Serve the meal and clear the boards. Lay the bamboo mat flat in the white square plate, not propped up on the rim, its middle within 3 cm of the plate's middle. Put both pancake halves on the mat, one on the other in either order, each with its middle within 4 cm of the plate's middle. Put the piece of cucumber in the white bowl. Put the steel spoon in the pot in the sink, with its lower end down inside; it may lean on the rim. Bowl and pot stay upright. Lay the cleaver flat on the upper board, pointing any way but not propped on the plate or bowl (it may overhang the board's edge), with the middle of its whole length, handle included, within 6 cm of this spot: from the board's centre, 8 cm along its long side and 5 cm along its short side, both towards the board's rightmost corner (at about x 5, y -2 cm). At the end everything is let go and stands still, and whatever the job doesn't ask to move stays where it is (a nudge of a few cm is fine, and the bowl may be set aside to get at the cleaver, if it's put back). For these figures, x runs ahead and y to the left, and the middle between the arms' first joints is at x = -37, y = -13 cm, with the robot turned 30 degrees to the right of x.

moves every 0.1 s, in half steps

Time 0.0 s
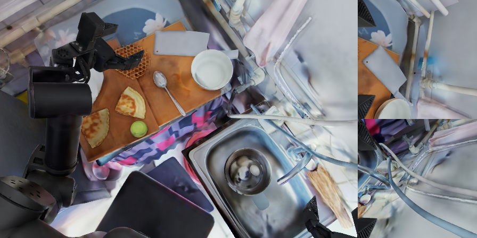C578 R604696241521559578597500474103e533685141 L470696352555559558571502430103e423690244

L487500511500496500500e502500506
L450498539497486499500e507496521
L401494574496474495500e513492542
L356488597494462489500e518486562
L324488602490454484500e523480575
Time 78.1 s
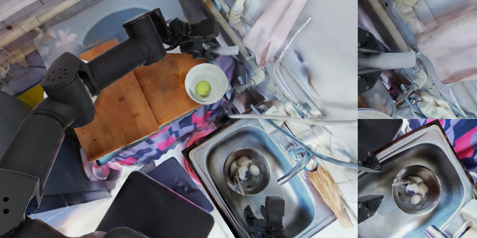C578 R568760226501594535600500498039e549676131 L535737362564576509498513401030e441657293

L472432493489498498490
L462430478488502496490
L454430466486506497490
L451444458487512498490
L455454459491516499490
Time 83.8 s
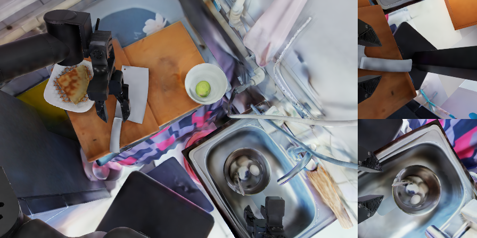C578 R568760226501594535600500498039e549676131 L455722296502582443400498494050e395638292

L552438537510472498500
L547448530509474497500
L527472516506486498500
L511486507
L503496501
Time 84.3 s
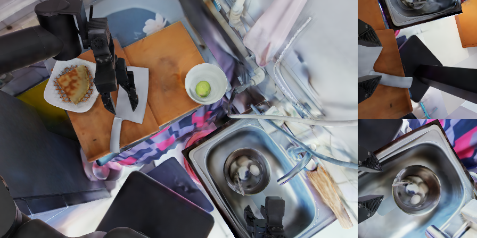C578 R568760226501594535600500498039e549676131 L462714301510585448402500480050e392633291

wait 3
L528502513506492498491
L556508525509484497491
L570510528513484495486
L571510525513484495490
L572508527513484495494
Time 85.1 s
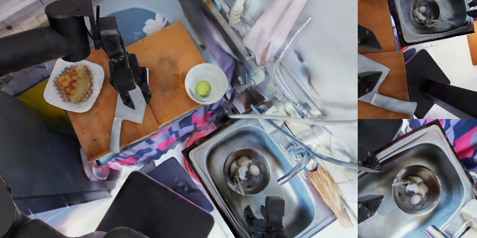C578 R568760226501594535600500498039e549676131 L473716307518588457405504468037e394634292

L546504515508492497500
L548506515507492495500
L559510523511486496500
L571510525513484495500
L552504515508490497500
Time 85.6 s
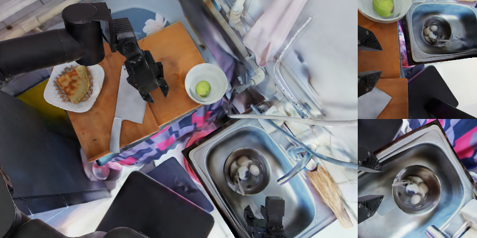C578 R568760226501594535600500498039e549676131 L488719313526591468411510456035e399636295

L550506516508492497500
L557508522509490497500
L557506518507490495500
L548506515505492496500
L529504511504496499500
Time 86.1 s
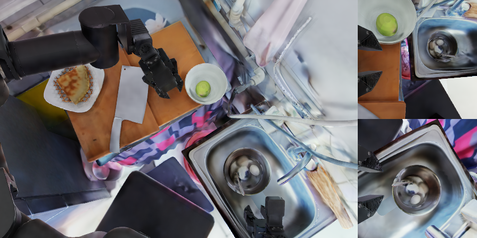C578 R568760226501594535600500498039e549676131 L499720318531592476415515449035e404637297

L524504508504496499500
L525502510
L524502506504498499500
L521502505
L518502504502498499500
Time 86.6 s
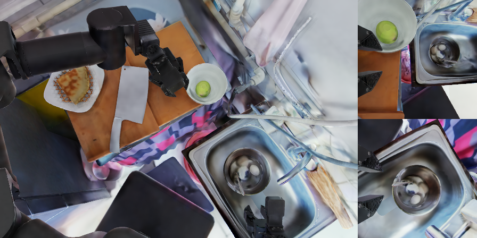C578 R568760226501594535600500498039e549676131 L504721320532592479417517447035e408639298

L517502507
L515502507502498499500
L517502507
L514500503502498499500
L507500502
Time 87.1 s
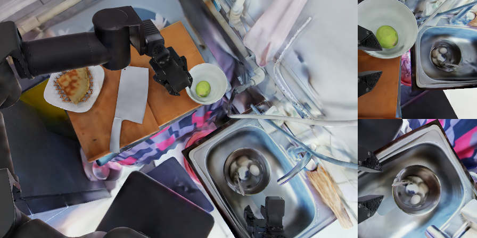C578 R568760226501594535600500498039e549676131 L506722321532593480418517446035e410639298

L504500501
hold
hold
L512522498
L523544494
L522552486
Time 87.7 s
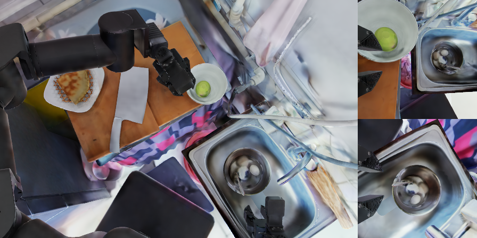C578 R568760226501594535600500498039e549676131 L509726321533593482418518446035e412641299

L517548483
L509528490
L504514492
L501506496502502499465
L501504496502502499465
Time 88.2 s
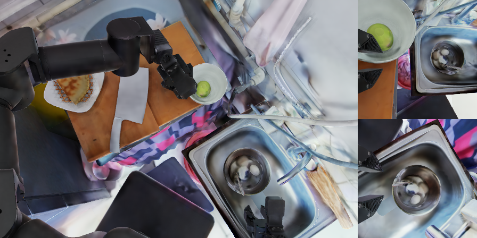C578 R568760226501594535600500498039e549676131 L511731320533593482418518446026e415643298

L498504494500502500474
L496504499498500501493
L496504499498500501494
L496504499499500503494
L498494501
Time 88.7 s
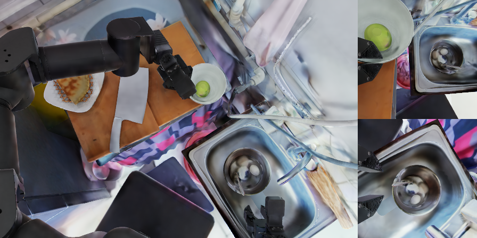C578 R568760226501594535600500498039e549676131 L511731320533593481417518447007e416643299

L499482503
L508470516
L518462532
L533468556
L543480565
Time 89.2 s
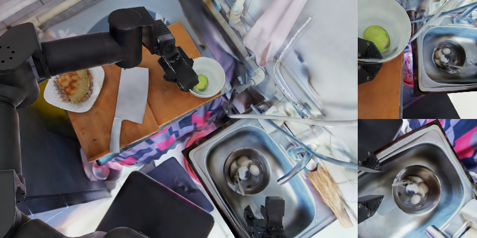C578 R568760226501594535600500498039e549676131 L512728326530593480417515446006e419643300

L543492555502500495495
L537502538502500495495
L524508519
L514512510
L507508502
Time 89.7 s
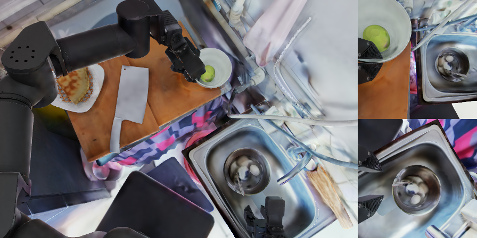C578 R568760226501594535600500498039e549676131 L517730333532593481418518446006e428644300

L506508498
L503504497499500498530
L503504497499500498530
L504500499499500498526
L504496501500502500511
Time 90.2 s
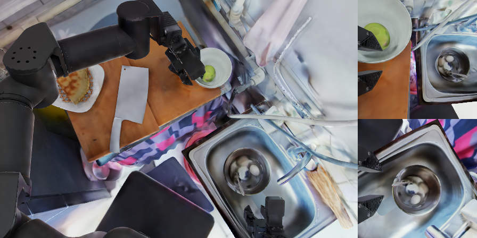C578 R568760226501594535600500498039e549676131 L517731333532593481418517446034e428645300

L504496499
L506496498
hold
hold
L495484504
L490470508
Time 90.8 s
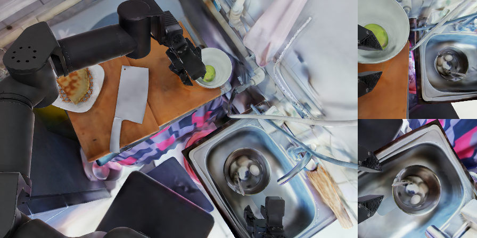C578 R568760226501594535600500498039e549676131 L517729332532593480417517447036e427644300

L484448514
L482432515
L486432514
L488440513
L492466507
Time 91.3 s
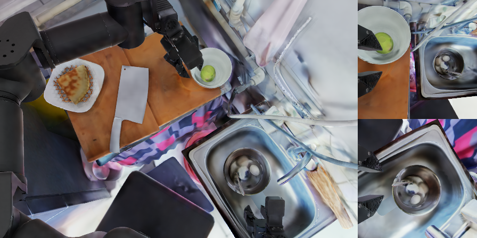C578 R568760226501594535600500498039e549676131 L514716334532593481417517447036e422639302

L496486506
hold
hold
hold
hold
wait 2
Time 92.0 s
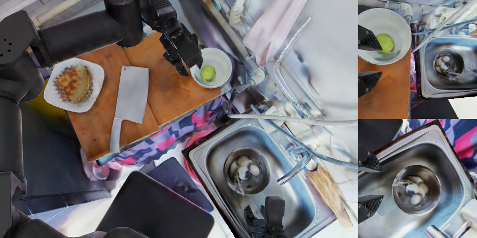C578 R568760226501594535600500498039e549676131 L513715335532593481417518447036e422638302

hold
hold
hold
hold
hold
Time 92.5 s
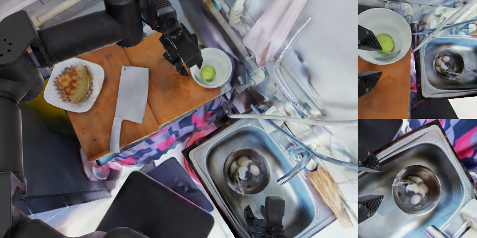C578 R568760226501594535600500498039e549676131 L513715335532593481417517447036e422638302

hold
hold
hold
hold
hold
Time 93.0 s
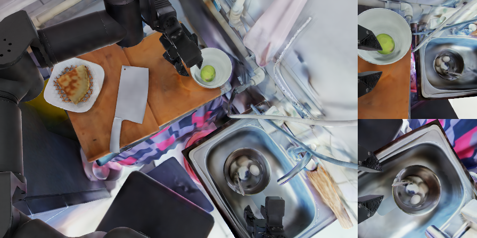C578 R568760226501594535600500498039e549676131 L513715335532593481417518447036e422638302

done
